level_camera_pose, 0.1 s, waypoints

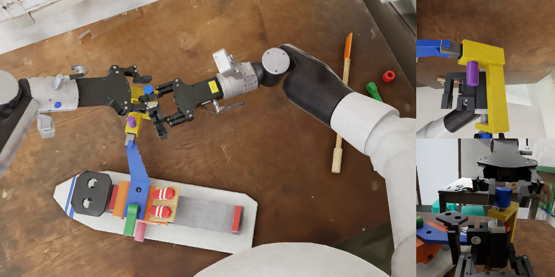R -101 841 310, -93 -3 -36, -36 -6 93, 46. L -115 753 316, 82 50 27, -30 -2 95, 30. Camera 979, 0 96 28, 100 0 0
R475710327407497464464494593046 L471688329582550527470498595030

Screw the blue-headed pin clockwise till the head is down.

R475710327407497464464494593001 L471688328578550538457498590030
